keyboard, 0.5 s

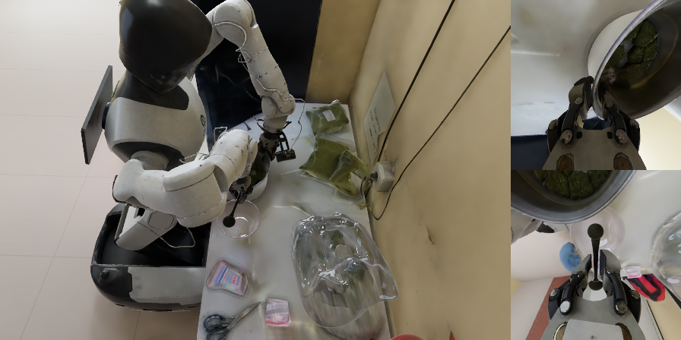R -49 975 598, -1 100 -4, 96 0 -29, 13. L 43 1034 819, -17 97 -18, -87 -23 -43, 8. Camera 1147, 0 81 59, 100 -1 0

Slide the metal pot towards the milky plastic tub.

R> x13 L> f2 s4 e1 x8
